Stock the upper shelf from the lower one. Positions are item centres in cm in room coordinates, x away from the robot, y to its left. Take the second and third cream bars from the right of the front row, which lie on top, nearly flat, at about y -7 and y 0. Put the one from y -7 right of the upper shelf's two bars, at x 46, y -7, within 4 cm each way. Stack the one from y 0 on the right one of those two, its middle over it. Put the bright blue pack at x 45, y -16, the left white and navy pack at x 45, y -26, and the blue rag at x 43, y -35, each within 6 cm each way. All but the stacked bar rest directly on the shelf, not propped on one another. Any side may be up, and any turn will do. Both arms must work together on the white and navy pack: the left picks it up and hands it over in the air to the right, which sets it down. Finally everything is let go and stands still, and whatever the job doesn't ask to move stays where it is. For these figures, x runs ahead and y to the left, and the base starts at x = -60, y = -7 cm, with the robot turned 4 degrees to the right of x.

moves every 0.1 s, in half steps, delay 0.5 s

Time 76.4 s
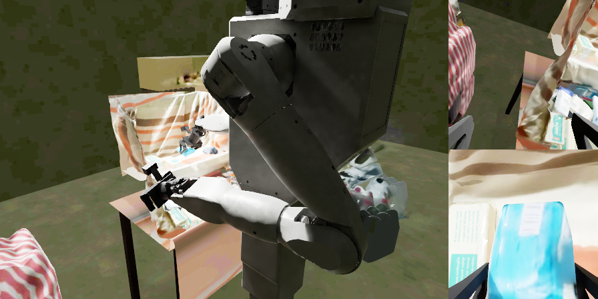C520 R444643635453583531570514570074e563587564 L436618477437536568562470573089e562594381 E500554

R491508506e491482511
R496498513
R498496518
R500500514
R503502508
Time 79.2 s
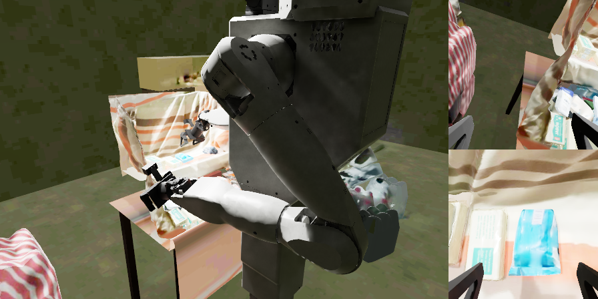C520 R448631632446577534569517570087e575585568 L436618477437536568561470573089e562594381 E500554

R523502477500500503500
R520506480e527492502
R517504483499500501500e523490503
R514496489
R510490490501500504500
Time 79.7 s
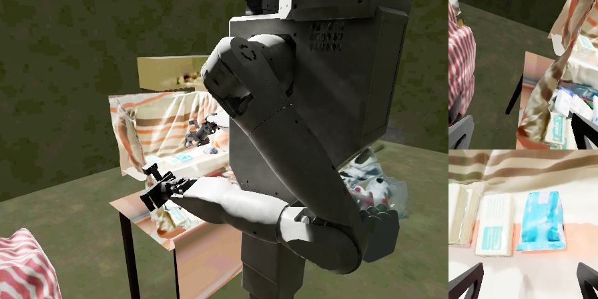C520 R453629625441572536567520571087e587585568 L436618477437536568561470573089e562594381 E500554

R510492487
R511502489
R509506494
R506502497
hold
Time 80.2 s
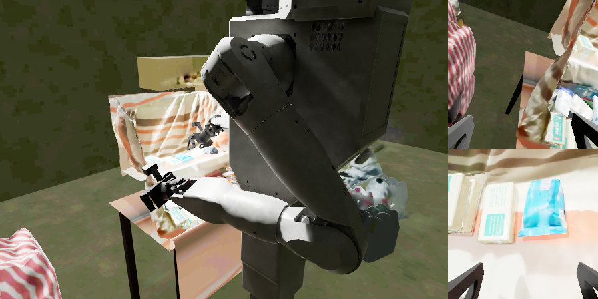C520 R457630621440571536567521571087e593585567 L436618477437536568561470573089e562594381 E500554

hold
hold
hold
hold
hold
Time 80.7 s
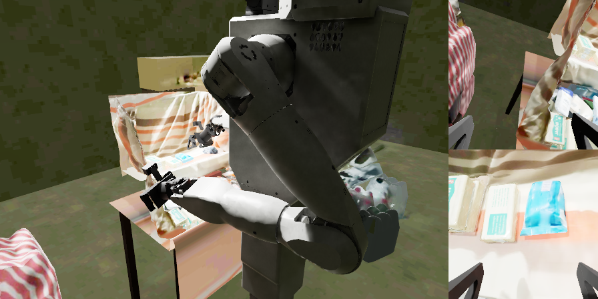C520 R458629620439570536567521571087e594585567 L436618477437536568561470573089e562594381 E500554

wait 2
L500498503e497498500
L500500508e494502500
L501502518501502499500e489506503
L503502531503504497500e482512504
L501504541501506496500e472516506
L503506551501506496500e466520505
L504508558501508496500e460522505
L508510565503510494500e455524505
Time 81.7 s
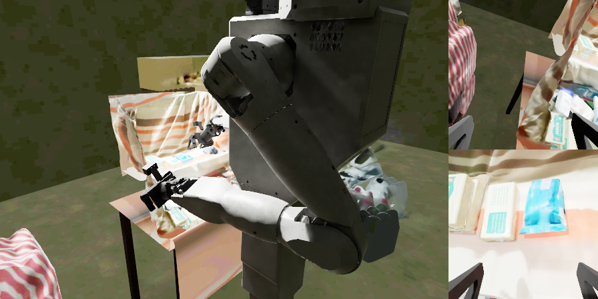C520 R458630620439571536567521571087e595585567 L436618478437537568561470573089e561595381 E500554

L508510568501510496500e449526508
L511510574499510496500e445528510
L512512578499512496500e439528512
L514512579499514496500e435528514
L515514578494514497500e432528514
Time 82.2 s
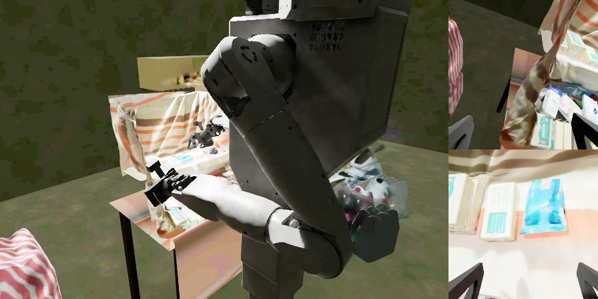C520 R458630620439571536567521571087e595585567 L438620489442538572564466569089e554600382 E500554

L519516576493514499500e428526515
L522516576493514499500e425524515
L519520571492514500500e421522517
L519522568487516501500e419520518
L517524562486516503500e418518519
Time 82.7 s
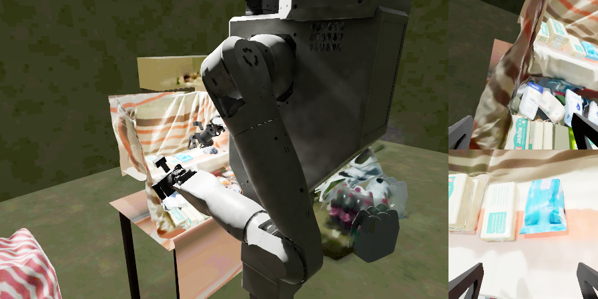C520 R458630620439571536567521571087e595585567 L442625508451541577568463563089e541607385 E500554

L514524557486514506500e418514519
L512530550484514507500e416510518
L511534542482514507500e416506518
L504534535480512508500e418504519
L497532528480512511500e419500518
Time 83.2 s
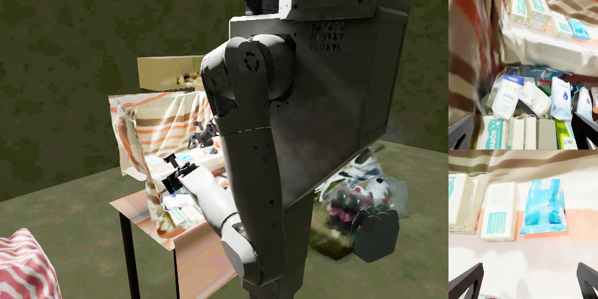C520 R458630620439571536567521571087e595585567 L450631526462548579575467557089e524612389 E500554

L493534521480512511500e421498517
L489536514480510511500e425494515
L483536508480508514500e428492515
L480534506480506514500e431490515
L476532501482506513500e435488514
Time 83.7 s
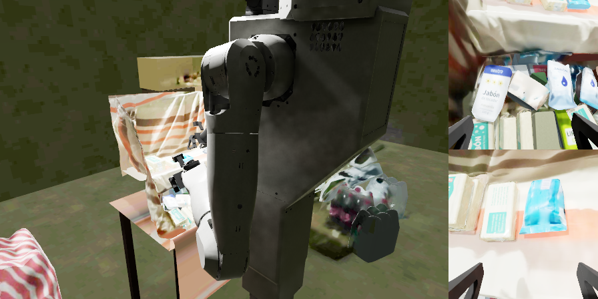C520 R458630620439571536567521571087e595585567 L455639538468558575583479552089e505615394 E500554

L470528498483506511500e439488512
L466524494484504513500e446486511
L470522493484502513500e452486508
L473520493486502511500e458488508
L476516493489502508500e465488507
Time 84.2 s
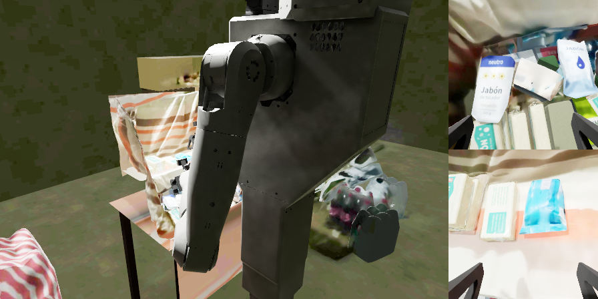C520 R458630620439571536567521571087e595585567 L454649541468567567588496547089e488614397 E500554

L475510491490502507500e470490504
L480508494493502504500e477490503
L487504496e487494501
L494502497e494496500
hold
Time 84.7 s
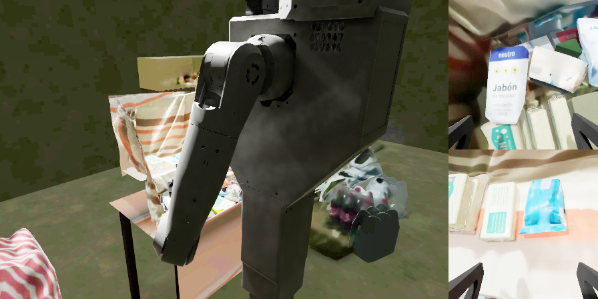C520 R458630620439571536567521571087e595585567 L449656540463572559589510544089e477612400 E500554

hold
hold
hold
hold
hold
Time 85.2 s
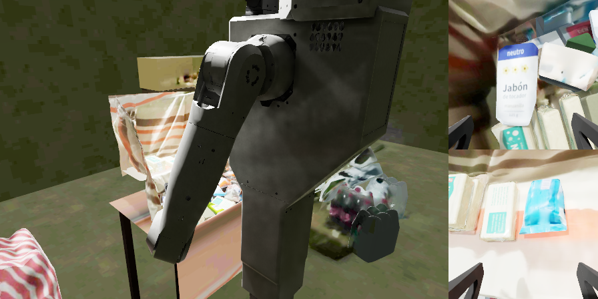C520 R458630620439571536567521571087e595585567 L447657539462573557589513543089e473611400 E500554

L499496501
L499496501
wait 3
L487522510499502504494
L474546522497502506494
L474538522
L477526523
L486524531504502501500e479492530
L489530528e479492530
L484526521
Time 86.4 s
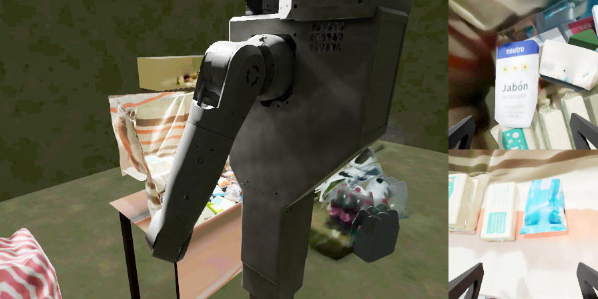C520 R458630620439571536567521571087e595585567 L445661540462574556590515542085e472611401 E500554

L483516517
L491512517
L503504514501502499460
L507498510501502499460
L506494506501500499460
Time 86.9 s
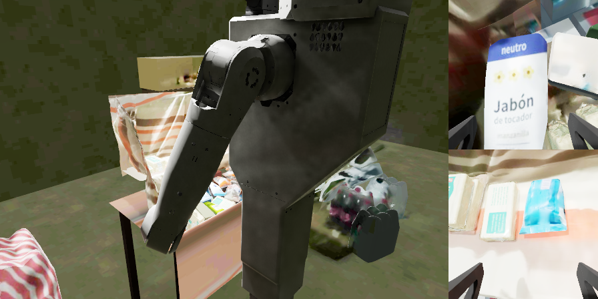C520 R458630620439571536567521571087e595585567 L440672544460573555590518541083e468610407 E500554

L503492506500500500460
L504494504500500500460
L503494506503500500460
R507494484494500506500 L504464504
R514492469490500510500 L507434501
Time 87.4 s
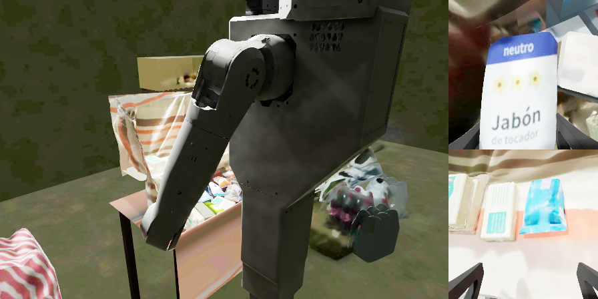C520 R458630620439571536567521571087e595585567 L438675546461573555590517541057e467610410 E500554

R521496462487500513500 L507416504
R529498455486500514500 L514418503509498489490
R531496449484500515500 L517426494513496479490e490492473
R524498462489500511500 L516452490511496483490e487490476
R523500463486500511500 L517468492513496482490
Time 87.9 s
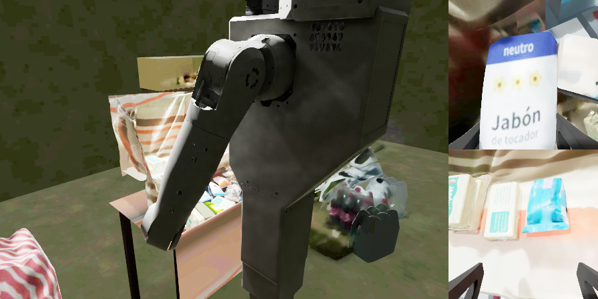C520 R459629618437570534566525571087e597585566 L439672546461574555590517541057e467610410 E500554

R521492453482500515500 L521468493516494476490
R526490446480498517500 L530466493519494468490
R530500445480498517500 L531468495520494469490
R529504449479500515500 L531474495520494469490e513498470
R527504451479500515500 L533478493521494468490e516498470
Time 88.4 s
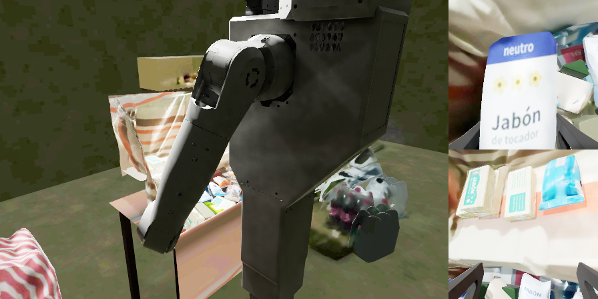C520 R465628608429566526563541566087e608585563 L443654547468573561590502544057e466610406 E500554

R521500451479498515500 L530476493521494468490
R521500453479498515500e534504469 L521476493519492470490
R520502455479498515500e531506469 L531476495519494468490
R520504452476498515500 L534474497521494468490
R519506448476498515500 L534472497521492468490
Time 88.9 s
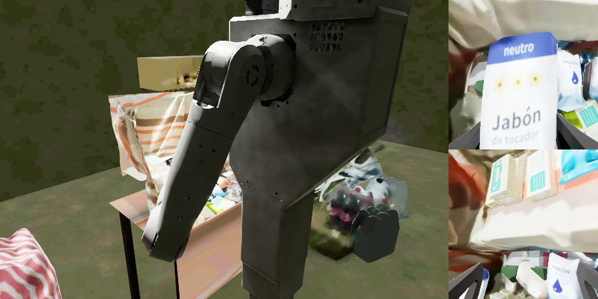C520 R470626596420557515554561557087e618585558 L450648547484568571583471547057e471611400 E500554

R519504451479498515500 L534474497521492468490
R519502456479498515500 L534472497521494468490
R517500458477498514500 L533472496521494468490
R517502458477498514500 L531470497521494468490
R516502456479498515500 L531472497521492468490
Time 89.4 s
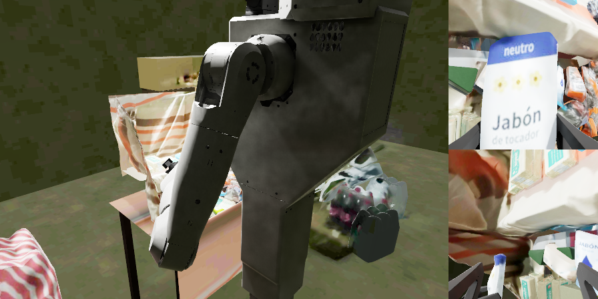C520 R475625585412547503543579544087e626586552 L455643545496558581568442544057e477612394 E500554

R516502456479498515500 L533472499521492468490
R517502455477498514500 L534472497521494468490
R516502453476498515500 L531470497521494468490
R516502453476498515500e513512462 L527470496521492468490
R514502458479498513500 L525472497519492470490
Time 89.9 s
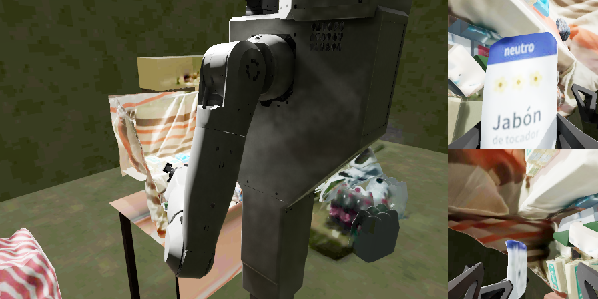C520 R479626574406533494530591528087e632587546 L462638544506542590546418535057e487613390 E500554

R512502463482498513500 L525476497517494475490
R509500472486498511500 L521476499514496480490
R504502484491500506500 L508482500509496489490
R504502487493500504500 L504484499507496490490
R504498487493500504500 L506482500509498489490
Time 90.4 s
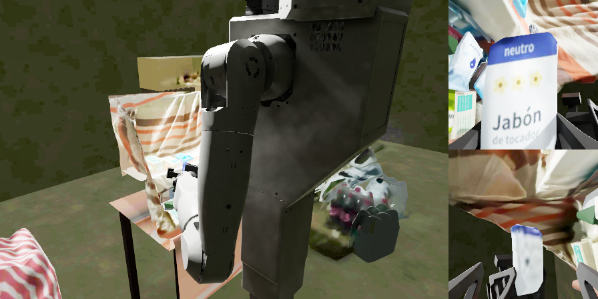C520 R483626564403518487517598510087e636588540 L468632544509524597519404522057e498614388 E500554

R506500486491500506500 L508482500510498487490
R506500483491500506500e502510476 L510484499510498487490
R506500483491500506500e502510473 L511486497509496489490
R506500483491500506500 L510488496507498490490
R501500490 L507488499506498494490
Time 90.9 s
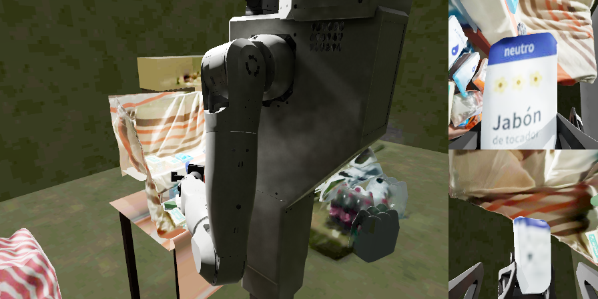C520 R484626559402510485510600501087e638590535 L472630543509515598505401515057e505614388 E500554

L500490500
L499490499
R499496501 L499490499
R499496501 L497490500
L500492500
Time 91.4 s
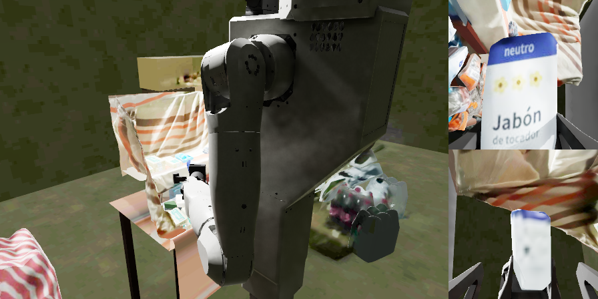C520 R486626555401505484506600495087e638591532 L475628543508509599496400509057e508614388 E500554

R500496500 L500494500
L500494500
L500496500
hold
hold
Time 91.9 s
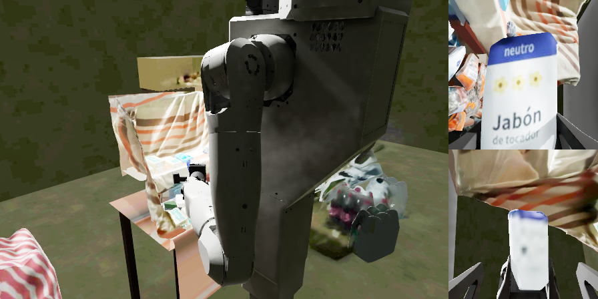C520 R486626555401505484506600494087e638592531 L474628543507508599496400508057e509614388 E500554

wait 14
R472498491
R442498484501498501500
R438496483
R438488491
R445494493
R451498496501500501500
R469496497
R475498497
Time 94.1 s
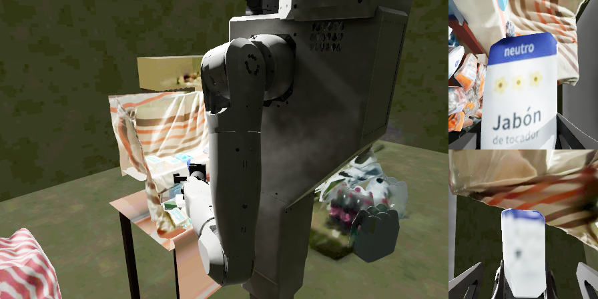C520 R480628552401504483505600493087e634595530 L475627543507507599496400507057e509614388 E500554

R475500497
R475502497
R476496498
R480496497
R487500501
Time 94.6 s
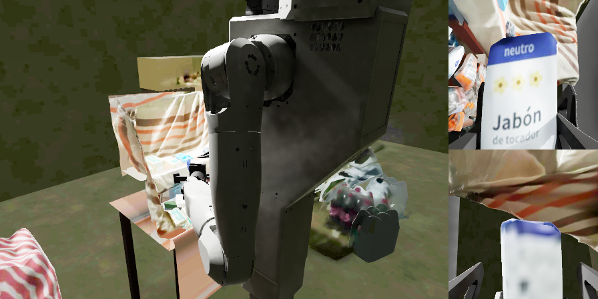C520 R470626550402502483503600493087e625601528 L475627543507507599496400507057e509614388 E500554

R487500501
R486502500
R482500499
R487498499
R493498501503500500460
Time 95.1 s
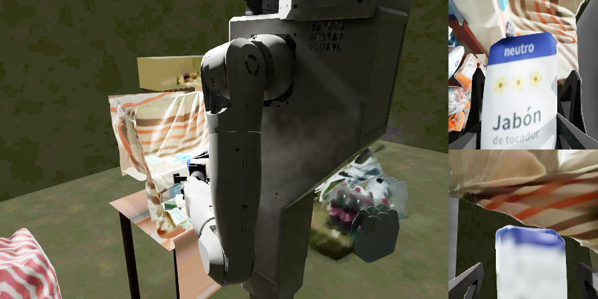C520 R465627549402502482503600493087e621603528 L475627543507507599496400507057e509614388 E500554

R497500503503500500460e497502492
R499500501501500499460e497502492
R499500501501502499460
R500498503501502499460
R500498503501502499460
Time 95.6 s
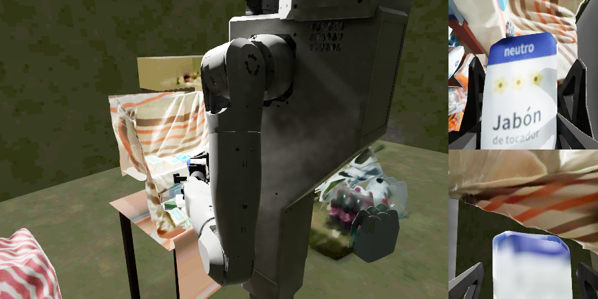C520 R462627548402502482503600493080e618604528 L475627543507507599496400507057e509614388 E500554

hold
hold
hold
hold
hold
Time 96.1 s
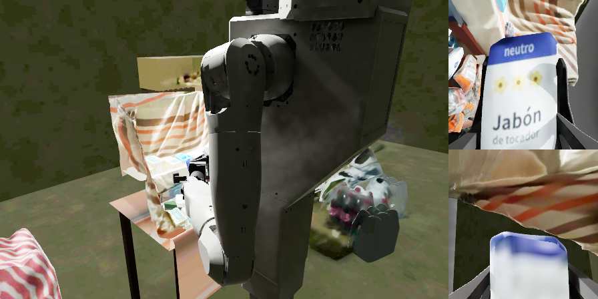C520 R462627548402502482503600494061e617604527 L474627543507507600496400507057e509614388 E500554

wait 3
L500498500500502500524
L500498500500502500524
L500498500500500500521
R500494492 L499496499
R500494492
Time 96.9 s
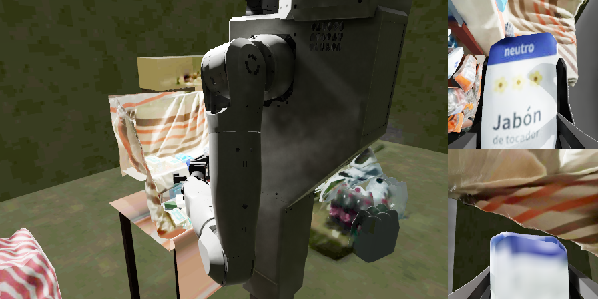C520 R462627548402503482504600494061e618604527 L474627543507507600496400507057e509614388 E500554

R500492494 L497496500
R500494497 L497496500
R500494497 L496494470
R499494499 L495494441
R499494499 L497496435
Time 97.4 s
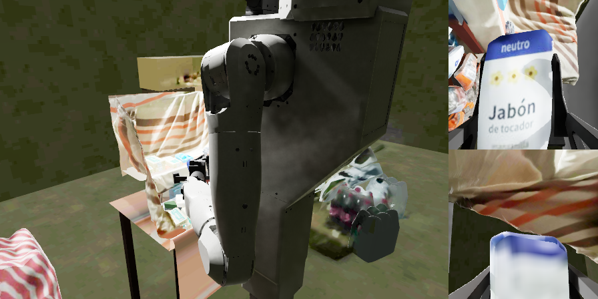C520 R462628550401505484505600496061e618604527 L475627543508507599496400507079e509614388 E500554

R520498523503500497490 L497506435
R539498545506500494490 L502500436
R551496560509502494490 L500494435
R541498572518506487490 L502502459
R524496567527506479490 L504502484
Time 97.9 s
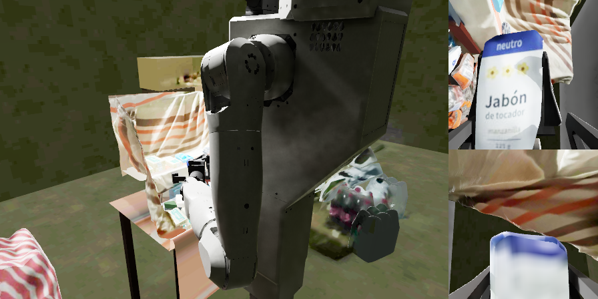C520 R462627549401504483505600495061e618604528 L473625537507505600495400506079e510612383 E500554

R511490565530506476490 L504498499
R504482566530506479490 L503496500
R501478575533506479490 L503496500
R504480575533506479490 L501496501
R502482576533506479490e491482534 L501496501
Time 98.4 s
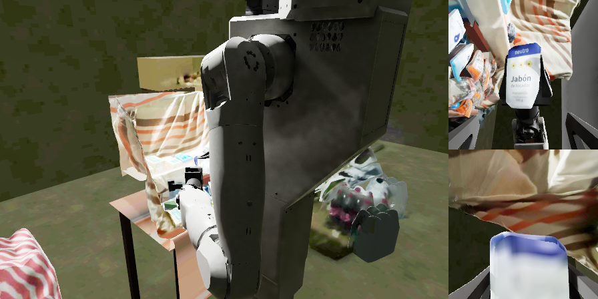C520 R470628560402513486512599503061e624599533 L472626524506507600496400507079e510608371 E500554

R500484576533506479490e487484532 L501496501
R497486576531506478490 L500496500
R495484578530504476490 L500496500
R494488585530504476490 L500496500
R490488589528504477490 L500496500
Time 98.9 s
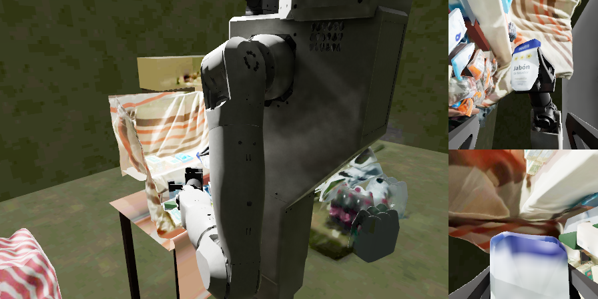C520 R472628575407536496533590527061e624594542 L473626524507507600496400507079e510608370 E500554

R491490562518502485490 L500496500
R488490559517500486490
R488496568520500480490
R490498564517502480490
R484486575518504485490
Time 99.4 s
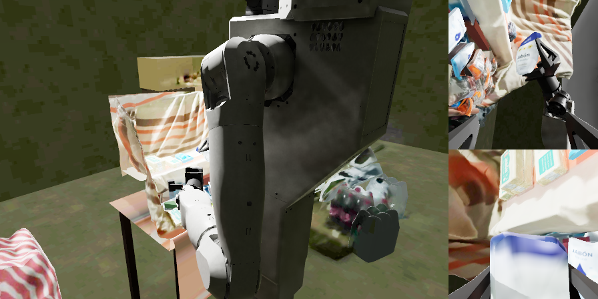C520 R471627592416554510552572547061e619591551 L473626524507507600496400507079e510608370 E500554

R478490575518500482490
R477496565516500482490
R476496572516500482490
R478498578517500480490
R474492579516500482490
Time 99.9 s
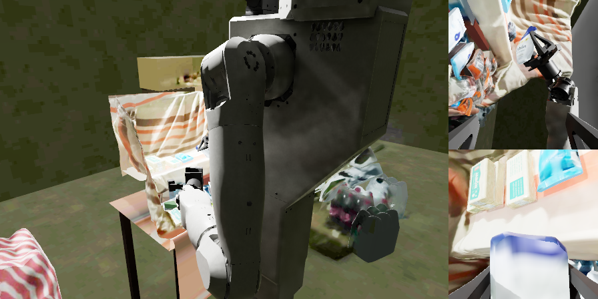C520 R470629607427565519563554556061e611589558 L473626524507507600496400507079e510608370 E500554

R474492579516502482490
R473494580517500480490
R473492578517500480490
R473492578516500482490
R473492578517500480490e432458536
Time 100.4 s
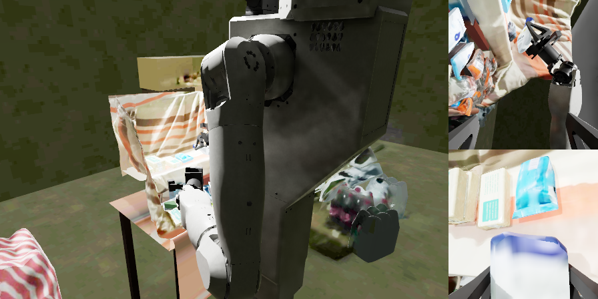C520 R465632622438574526569535564061e598586565 L473626524507507600496400507079e510608370 E500554

R473490575516500482490e432452536
R474490585517500480490
R470490589516500482490
R470492575516500485490
R469510556511500489490
